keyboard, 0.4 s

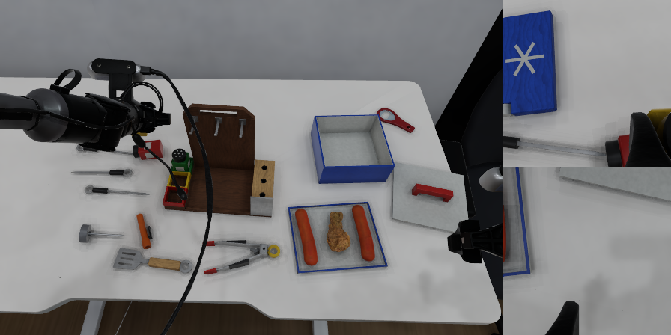R 347 478 188, 1 94 33, 100 0 -4, 87. L -225 493 457, -12 71 70, 99 12 5, 32. Camera 634, 0 83 56, 100 0 0

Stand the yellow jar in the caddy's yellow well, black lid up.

L> d51 f31 s65 k1 e7 l5 x32
